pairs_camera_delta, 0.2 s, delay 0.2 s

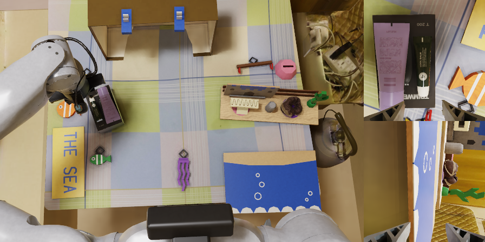R 247 296 1056, 21 -91 36, -1 -37 -93, 24. L -263 -67 994, 0 21 98, -93 36 -7, 26. Camera 1116, 0 -22 -98

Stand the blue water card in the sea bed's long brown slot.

R: position x=+0 y=-3 z=+5 rotation rx=+0.4 ry=+0.0 rz=+0.2 grip=+6 | L: position x=+0 y=+0 z=+0 rotation rx=+0.1 ry=+0.0 rz=+0.0 grip=-1
